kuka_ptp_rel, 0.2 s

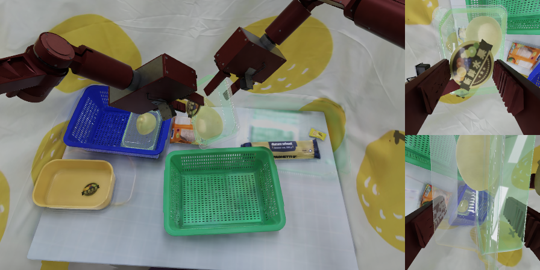R joints 40 100 -61 -53 24 -76 -7, 513 -36 361, -23 60 -76, -38 67 64, 65. L joints 110 -91 -103 -103 -48 -40 18, 442 30 400, 29 -60 -75, 5 79 -61, 45. Camera 64 -19 890, 52 3 -86, 6 -100 0

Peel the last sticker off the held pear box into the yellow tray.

R: GRIP(24.9)
L: PTP_REL {A1 -0.80, A2 0.24, A3 0.38, A4 -0.07, A5 0.54, A6 -0.80, A7 -0.51}
L: GRIP(0.0)
